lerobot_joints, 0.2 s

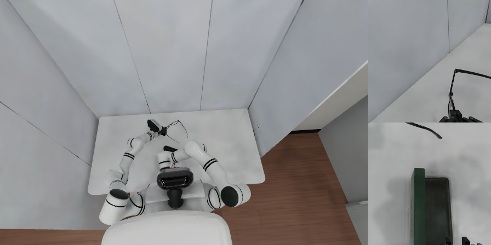R joints 103 118 -170 -63 85 58 123, 262 34 55, 16 -6 -99, -40 -92 0, 21. L joints -37 -113 96 64 132 43 -142, 530 66 132, 59 -47 -66, -72 -67 -16, 1. Camera -107 -34 1363, 48 -3 -88, -7 -100 -1
{"right_j1.pos": 103.2, "right_j2.pos": 118.2, "right_j3.pos": -170.2, "right_j4.pos": -63.0, "right_j5.pos": 85.5, "right_j6.pos": 58.2, "right_j7.pos": 123.2, "right_grip.pos": 37, "left_j1.pos": -37.0, "left_j2.pos": -112.7, "left_j3.pos": 96.2, "left_j4.pos": 63.9, "left_j5.pos": 131.7, "left_j6.pos": 43.2, "left_j7.pos": -142.4, "left_grip.pos": 2}

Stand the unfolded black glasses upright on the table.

{"right_j1.pos": 101.5, "right_j2.pos": 118.6, "right_j3.pos": -167.6, "right_j4.pos": -63.0, "right_j5.pos": 82.4, "right_j6.pos": 60.6, "right_j7.pos": 122.8, "right_grip.pos": 38, "left_j1.pos": -39.1, "left_j2.pos": -114.9, "left_j3.pos": 94.4, "left_j4.pos": 54.5, "left_j5.pos": 126.0, "left_j6.pos": 39.0, "left_j7.pos": -138.6, "left_grip.pos": 0}
